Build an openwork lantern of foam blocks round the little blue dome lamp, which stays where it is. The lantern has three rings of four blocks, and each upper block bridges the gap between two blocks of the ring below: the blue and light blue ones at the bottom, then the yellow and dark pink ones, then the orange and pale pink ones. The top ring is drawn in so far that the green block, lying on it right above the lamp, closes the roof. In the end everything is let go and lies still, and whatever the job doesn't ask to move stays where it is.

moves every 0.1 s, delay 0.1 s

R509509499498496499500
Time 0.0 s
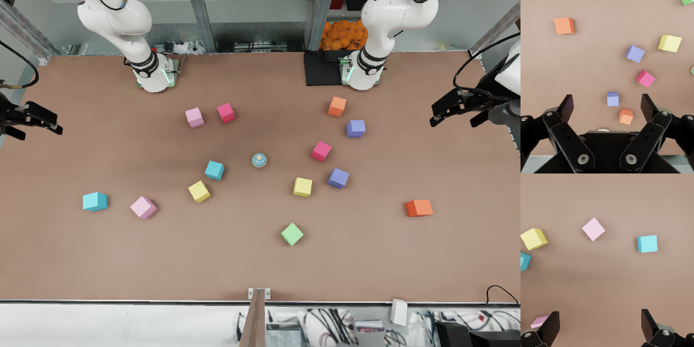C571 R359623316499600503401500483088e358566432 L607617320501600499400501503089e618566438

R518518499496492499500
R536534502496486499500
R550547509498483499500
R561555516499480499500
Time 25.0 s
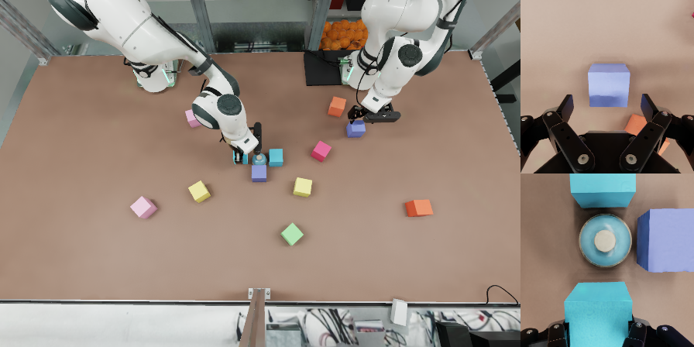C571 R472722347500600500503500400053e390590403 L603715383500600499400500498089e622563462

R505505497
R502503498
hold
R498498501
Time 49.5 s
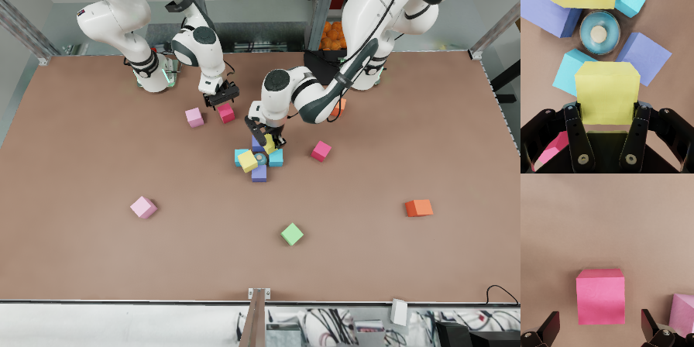C571 R450715406500600500411500454088e376566444 L506711358500600500449500586058e592582413

L496505498
L497505498
L497503497
L497501497500500500531
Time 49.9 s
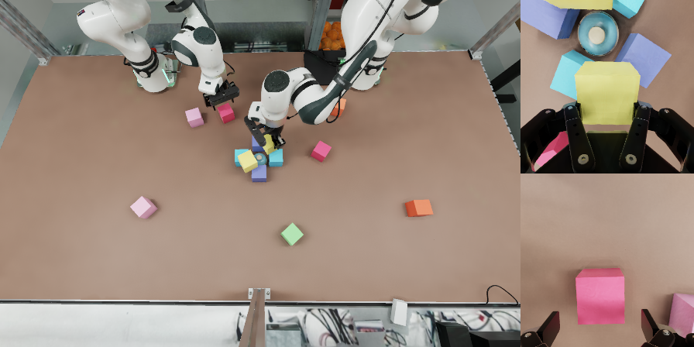C571 R450715407500600500411500454088e376566444 L506712359500600501449499586058e592583413

L498499497500500500531
L498498498500500500531
R502499499 L500498500500500499524
R502499499 L501499501500500499511
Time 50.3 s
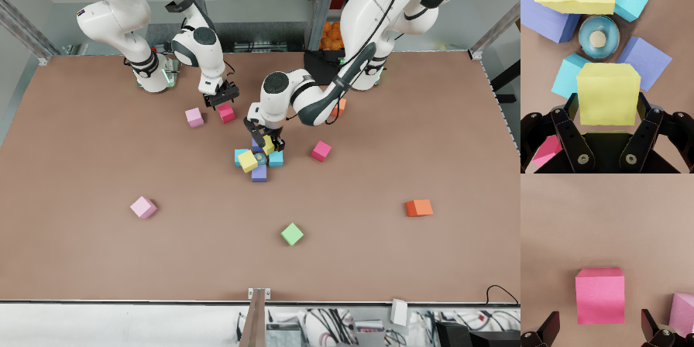C571 R450715407500600500411500454088e376566444 L505712357499600500449499586083e592584412

R502499499 L502500502
R502499499 L502500502
L502500501
hold
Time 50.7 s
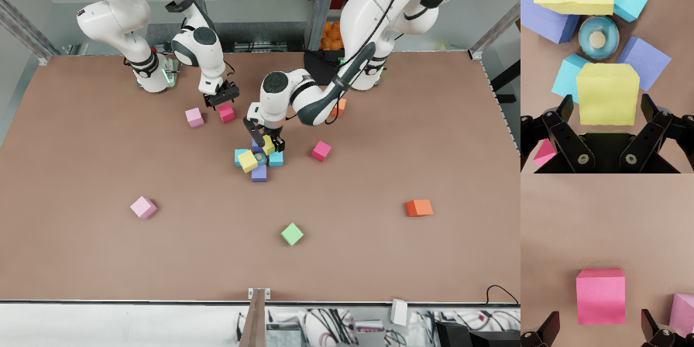C571 R450715407500600500411500454088e376566444 L505712358499600500450500586089e592584412

hold
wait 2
L503488503
L506476505
L510461505500498500500
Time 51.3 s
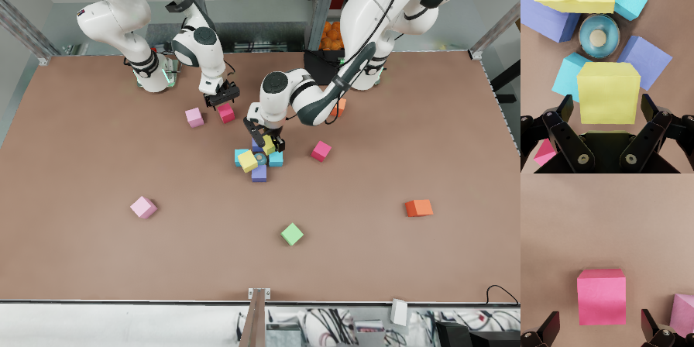C571 R450715406500600500411500454088e376566443 L505712358500600500450500586089e592584412

L515447505
L529451502500493501500
L542461499501489502500
L564481500501486502500
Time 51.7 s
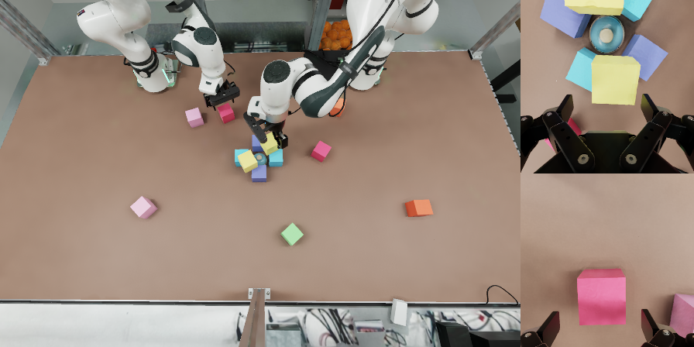C571 R450715406500600500411500454088e376566443 L508701356501600499446502584089e595579417

L581498502502483502500
L590510504502482502500
L593516503500481502500
L589520504500482502500
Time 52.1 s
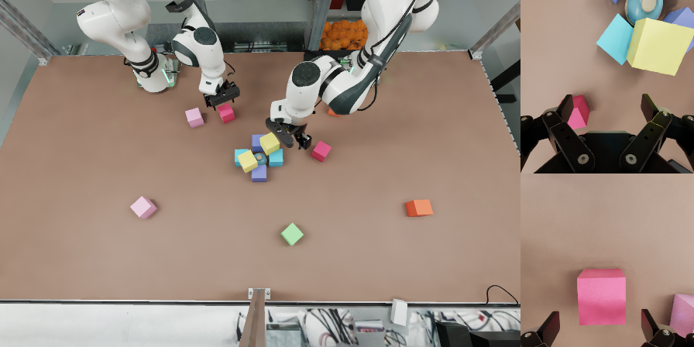C571 R450715406500600500411500454088e376566443 L529701353502600501433501574089e602573423

L583521505499482503500
L566523504499484503500
L552525503499485503500
L534522506499490503500
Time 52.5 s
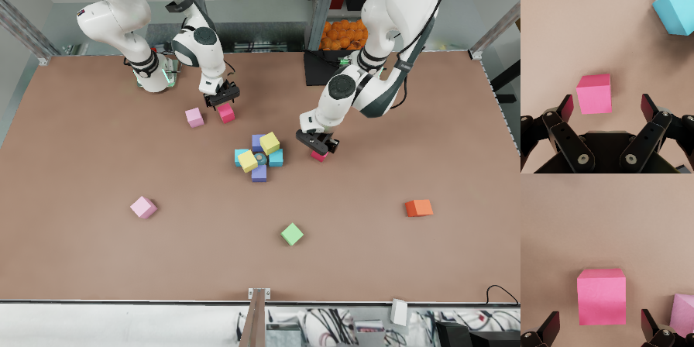C571 R450715406500600500411500454088e376566443 L552709351503600501421501561089e607571426

L522519508499493503500
L511512508499496503500
L506507506499497502500
L503504504499497502500
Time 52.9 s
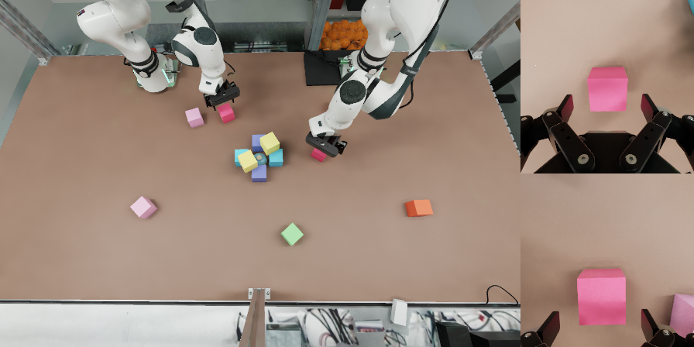C571 R450715406500600500411500454088e376566443 L559714352502600501418501557089e609571426

L503502502499498502500
L503502502499498502500
L503502502499498502500
L503502503
